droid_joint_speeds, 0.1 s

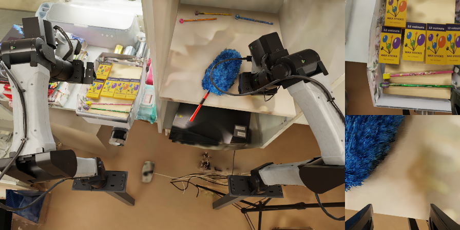R joints 26 77 96 -84 12 21, 262 -224 291, 46 -1 -89, 3 -100 2, 57. L joints 12 76 98 -83 7 11, 274 348 307, 50 -2 -87, -1 -100 1, 98. Camera -161 29 825, 50 0 -87, 3 -100 2

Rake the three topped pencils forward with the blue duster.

[0.87, -0.04, -0.25, 0.14, 0.62, 0.76, 0.48, 0.00, 0.00, 0.00, 0.00, 0.00, 0.00, 0.00]
